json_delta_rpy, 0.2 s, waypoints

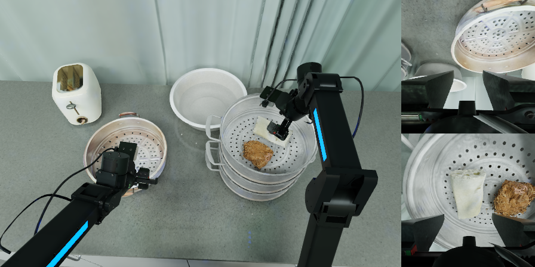R 478 -252 254, 27 21 -94, -82 56 -11, 83. L 338 185 196, 63 -10 -77, 16 99 0, 44. Camera -5 -17 949, 54 1 -84, 0 -100 -1

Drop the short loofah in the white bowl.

{"right": {"position": {"x": 3.5, "y": 2.7, "z": -10.2}, "rotation": {"roll": -0.4, "pitch": 2.7, "yaw": 1.4}}, "left": {"position": {"x": 1.8, "y": 3.4, "z": 2.7}, "rotation": {"roll": 0.5, "pitch": -1.0, "yaw": 2.4}, "grip": 0.52}}
